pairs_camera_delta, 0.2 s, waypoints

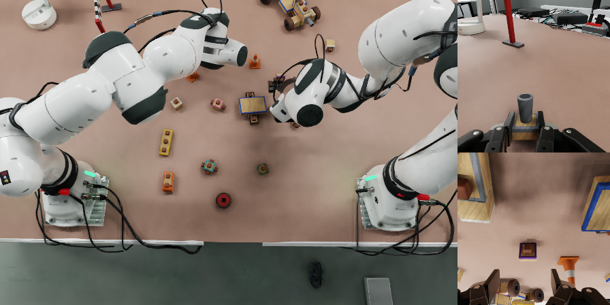R 198 -257 1189, -5 -45 89, -100 5 -2, 67. L -201 -459 1319, -70 -40 60, 63 -73 26, 32. Camera 1123, 0 -31 -95

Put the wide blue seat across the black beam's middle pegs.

R: position x=+0 y=+0 z=+13 rotation rx=+0.0 ry=+0.3 rz=-0.1 | L: position x=-1 y=-13 z=+1 rotation rx=+2.1 ry=-0.1 rz=+0.6 grip=+14
